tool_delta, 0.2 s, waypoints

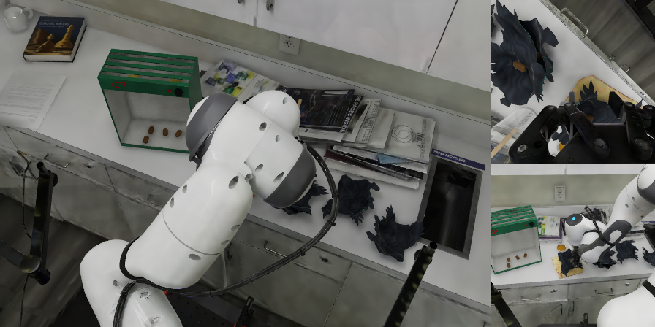R -7 1137 770, 23 97 7, -93 24 -28, 55. Camera 1227, 0 80 60, 100 0 0

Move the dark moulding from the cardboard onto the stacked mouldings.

R502501528500500499501
